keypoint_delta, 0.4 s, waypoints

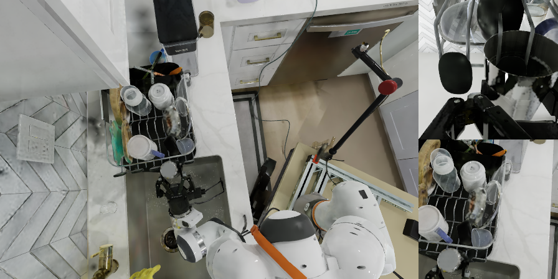R -134 708 44, -15 -50 85, -99 1 -17, 63. Camera 1070, 0 98 21, 100 0 0

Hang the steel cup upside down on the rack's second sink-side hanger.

R501504501467500493545498509
